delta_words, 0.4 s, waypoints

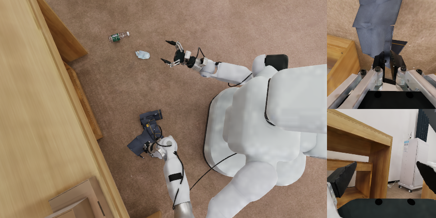R -3 938 488, -88 -42 21, 27 -10 96, 98. L -116 1178 -43, -47 87 -10, 53 19 -83, 12. Camera 1441, 0 98 18, 100 0 0

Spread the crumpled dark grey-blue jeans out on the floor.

L left 6 down 38 near 37 ccw 4 tipright 3 close 12
